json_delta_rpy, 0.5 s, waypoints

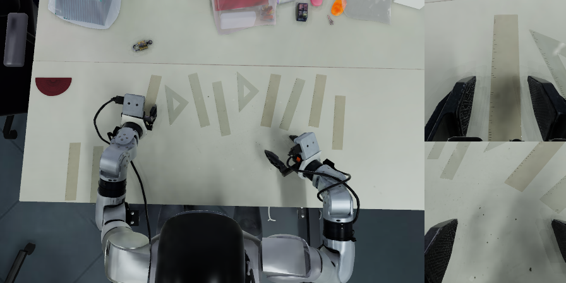R 232 -202 46, 60 52 -61, 46 -85 -27, 84. L 352 162 23, 74 -16 -66, -21 -98 1, 47. Camera 135 -2 857, 14 -2 -99, -2 -100 2

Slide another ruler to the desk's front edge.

{"right": {"position": {"x": 0.0, "y": 0.1, "z": 0.1}}, "left": {"position": {"x": 29.2, "y": -10.1, "z": 9.0}, "rotation": {"roll": -0.2, "pitch": -2.7, "yaw": -1.5}, "grip": 0.58}}
